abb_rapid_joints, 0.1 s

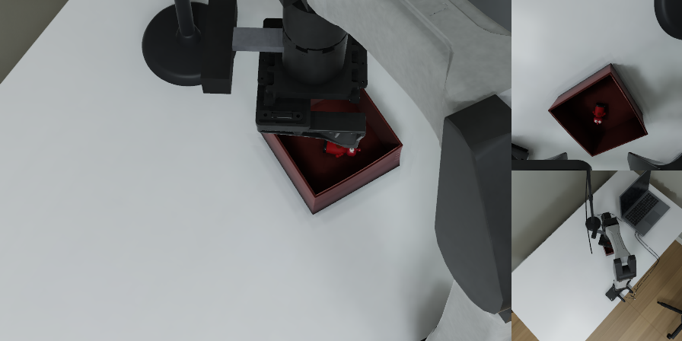R joints -33 104 83 -74 0 -61, 224 -194 110, -6 4 -100, 46 -88 -7, 74. Camera 149 127 758, 18 -30 -94, -86 -51 0
MoveAbsJ [-33.4,103.6,83.4,-74.0,0.0,-61.0], vmax, fine, tool0;
g_MoveTo 74.0;

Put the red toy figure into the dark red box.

MoveAbsJ [-33.3,101.4,84.6,-74.2,0.0,-60.8], vmax, fine, tool0;
